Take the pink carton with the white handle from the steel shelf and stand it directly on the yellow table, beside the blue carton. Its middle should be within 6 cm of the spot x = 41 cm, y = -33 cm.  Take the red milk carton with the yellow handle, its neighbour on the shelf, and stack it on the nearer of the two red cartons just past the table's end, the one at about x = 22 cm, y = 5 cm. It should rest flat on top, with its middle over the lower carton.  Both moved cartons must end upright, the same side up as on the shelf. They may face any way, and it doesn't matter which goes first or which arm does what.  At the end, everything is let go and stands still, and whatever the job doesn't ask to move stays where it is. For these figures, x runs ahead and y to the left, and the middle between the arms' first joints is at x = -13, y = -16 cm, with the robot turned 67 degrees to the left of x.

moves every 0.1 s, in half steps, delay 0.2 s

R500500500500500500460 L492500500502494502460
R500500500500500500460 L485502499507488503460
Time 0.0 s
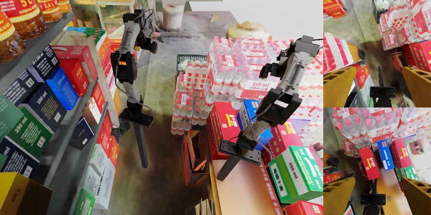C548 R639642416516589544593501464094 L476642485518589542593498464094

R500500500500500500478 L476498501511478502470
L469490500516468501488
L464482501522460498494
L457482500522456498500
L455484500522452500500
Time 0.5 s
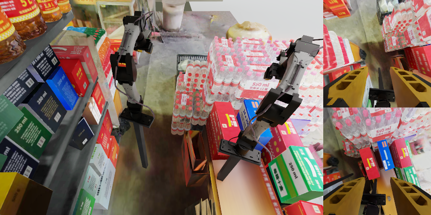C548 R639642416516589544593501464051 L473643486513586549597500474044

L451486501522450500500
L449486500522448500500
L449484500523448502500
L447482498523448502500
L447482498525450503500
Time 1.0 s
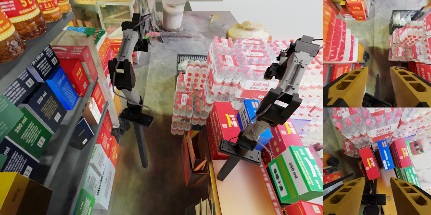C548 R639642416516589544593501464051 L465642487497579562600502503044

L446482496525450505500
L444480494523450506500
L440480493524450508500
L436478494524448510500
L431478493525448512500
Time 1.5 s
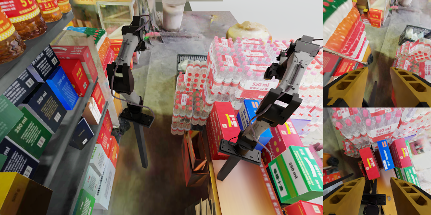C548 R639642416516589544593501464051 L456640488476569568595502532044

L429476491525446512500
L425478490523446514500
L421480491521446516500
L419484491518446519500
L417488491514446520500
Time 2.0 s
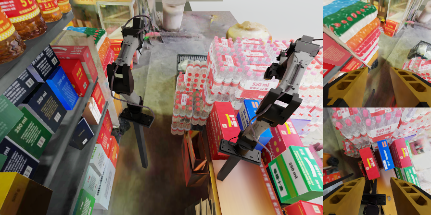C548 R639642416516589544593501464051 L445638489452558566582502558044

L415490490514448522500
L414486486514448522500
R515502495498504500500 L410482476513450524500
R531506492494510503500 L410480475513450524500
R550508484493516503500 L408480467509450525500
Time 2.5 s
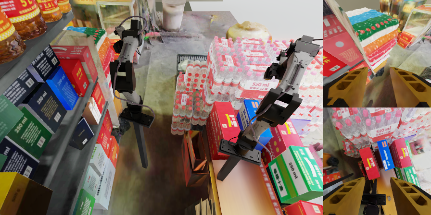C548 R639642416516589543593501464051 L430636489428545552560503580044

R559504479494518501500 L408480465507450525500
R567494475496518499500 L407480463503452526500
R568490473495518497500 L407482461501454524500
R568492475495518497500 L415484459496460523500
R565494475493516497500 L425488461492466520500
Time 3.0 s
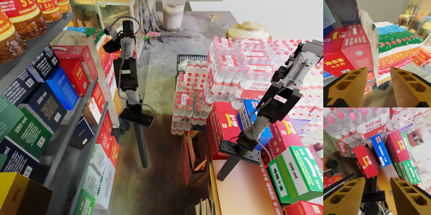C548 R651647410517592534587502450051 L411632485410530531532500595044

R548490483495510497500 L449492469489476514500
R542488486497508494500 L458496473488480510500
R538488485497508494500 L461496479492482510500
R538486485499508494500 L463496479494484509500
R534488487497508494500 L468498482491486508500
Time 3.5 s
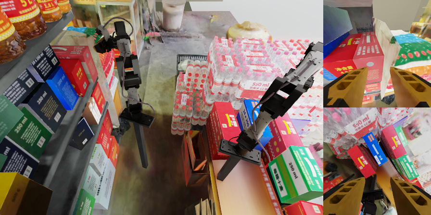C548 R660648406517594528581502442051 L400630481404522516517501599044

R529488490499506494500 L472498483491488506500
R525486491499506494500 L477500484491488506500
R517484495501502494500 L487496486494492503500
R510484498501500494500 L496490489496496503500
R504484501503498493500 L498486492500498502500
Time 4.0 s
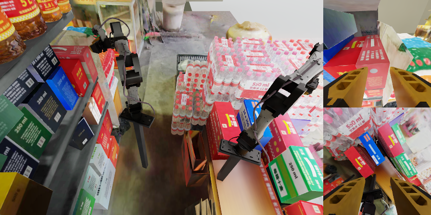C548 R664649404518595526579502438051 L395629480402518511511503599044

R502484502503498493500 L500480492
R502484502503498495500 L500480492
R502484500503498493500 L500480492
R502484500501498494500 L498478492
R502484500501498494500 L498478492
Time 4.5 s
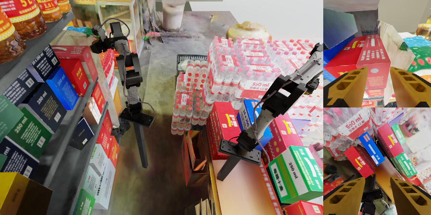C548 R664649404518595526579502438051 L396630479402519510511504599044

R504484499501500494500 L498478492
R504484499503500493500 L500478492
R504484499503500495500 L500478492
R504484499 L498478492
R502484500503498493500 L499478494
R502484500501498494500 L501478494
R502484500501498494500 L500478492
R504484499501500494500 L498478492
R504484499503500493500 L498478492
R504484499503500493500 L501478494
R504484499 L501478494
R504484499 L498478492
R504484499503500493500 L499478494
R502484500503500493500 L499478494
R502484500 L498478492
R504484499 L498478492
R504484497 L499478494
R504484499 L499478494
R504484499501498494500 L498478492
R504484499501498494500 L499478494
R504484499503500493500 L501478494
R504484499503500495500 L483480495
R502484500 L467482496
R502484500503498493500 L440474495505498505500
R502484500501498494500 L427472500503500506500
R502484500501498494500 L438476504
R504484499501500494500 L436478508497504505500
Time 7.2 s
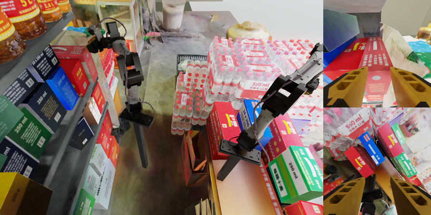C548 R664649404518595526579502438051 L387627477402516507507500600044

R504484499503500493500 L428476508499504504500
R504484499503500495500 L429478503499504504500
R504484499 L426484506498506502500
R504484499503498493500 L422484509498506502500
R502484500501498494500 L427486512500506502500
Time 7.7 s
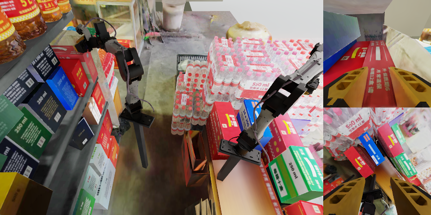C548 R664649404518595526579502438051 L373626476401515505505501600044

R502484500501498494500 L425488512500506502500
R504484499501500494500 L421484513501506504500
R504484499503500493500 L431482511501506504500
R504484499503500495500 L429484514500506502500
R502484500 L423482513503506504500
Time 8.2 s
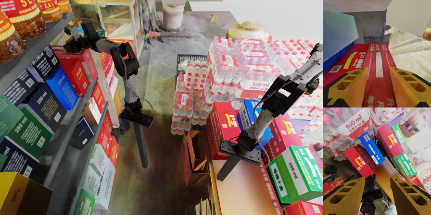C548 R664649404518595526579502439051 L357627476401515503504502600044

R502484500503498493500 L441482511503504504500
R502484500501498494500 L441490511
R502484500501500494500 L435486512500504502500
R504484499501500494500 L428498508500502498500
R504484499503500493500 L436510506497502494500
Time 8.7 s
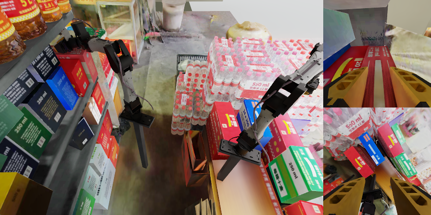C548 R664649404518595526579502439051 L344627478401516504504502600044

R504484499503500495500 L459510508497504496500
R504484499 L473512509499504496500
R504484499503498493500 L481522508497504494500
R502484500501498494500 L481530506497504493500
R502484500501498494500 L483536505495502493500
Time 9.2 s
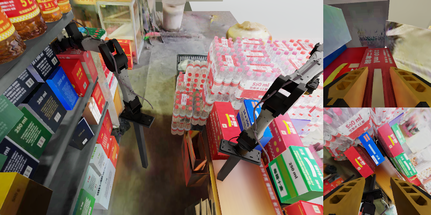C548 R664649404518595526579502439051 L336630478402518504504503600044

R504484499501500494500 L481542506494502491500
R504484499503500493500 L481546506494500489500
R504484499 L479550506494502489500
R504484499 L487548505494500489500
R504484499 L492546502494500491500
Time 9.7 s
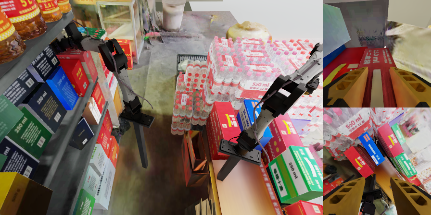C548 R664649404518595526579502439051 L336630478402519504505503600044

R502484500503500493500 L492546502494500491500
R502484500 L492546502492500491500
R504484499 L493546503492500491500
R504484499 L493548503494500491500
R504484499 L493548503494500491500
R502484500 L493548503494500491500
R504484499 L493548503494500491500
R502484500 L493546503492500491500
R502484500 L493546503492500491500
R502484500 L493546503492500491500
R502486500 L493546503492500491500
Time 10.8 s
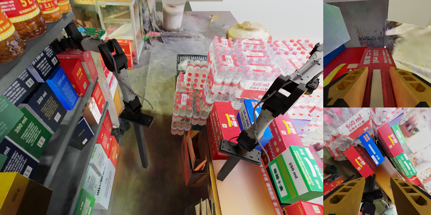C548 R664649404518595526579502439051 L336630479402519504505502600044

R502484500 L493546503492500491500
R502486500 L493546503492500491500
R502486500 L493544503492500489500
R502486500 L493544503492500489500
R502486500 L493544503492500491500
R502486500 L493542503492500491500
R502486498 L493544503492500491500
R502488500 L493544503492500491500
R504492499 L493544503492500491500
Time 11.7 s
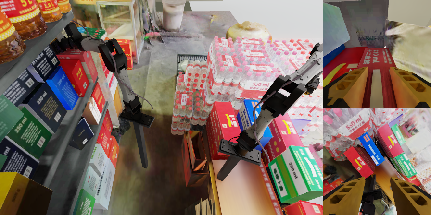C548 R664648404519594527579501439051 L336630479402518504505502600044

R502494502 L493544503492500489500
R502494502 L493544503492500491500
R502494502 L493542503492500491500
R502494500 L493544503492500491500
R502494500 L493544503492500491500
R502494502 L493544503492500491460
R502494502 L493544503492500489460
R502494500 L492548500490502488480
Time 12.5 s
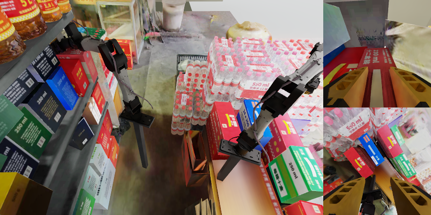C548 R664648404520594527579501439051 L336629478402517503504501600020

R502496500 L492546510492506489493
R502496502 L492546510492506489500
R502496502 L492548510491506487500
R502496502 L492548510490506488500
R502496500 L492546510492506489496
R502496500 L492546510492506489496
R502496502 L492548510491506487496
R502496502 L492548510491506487496
R502496502 L492546510492506489496
R502496502 L492546510492506489496
R502496502 L495524507495506495496
L499500506498506498496
L503478504501506504496
